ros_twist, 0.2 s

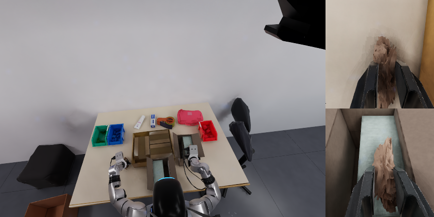R 354 -184 131, 85 -2 -53, -3 -100 0, 19. L 357 286 17, 59 -6 -80, 21 -95 23, 19. Camera -82 9 1015, 70 -2 -71, -5 -100 -2

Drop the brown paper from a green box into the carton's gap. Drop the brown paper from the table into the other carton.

right_twist: {linear: {x: -0.001, y: -0.001, z: 0.052}, angular: {x: -0.01, y: 0.00, z: 0.00}}
right_gripper: {position: 0.010}
left_twist: {linear: {x: -0.005, y: 0.002, z: 0.069}, angular: {x: 0.01, y: 0.01, z: 0.00}}
left_gripper: {position: 0.010}
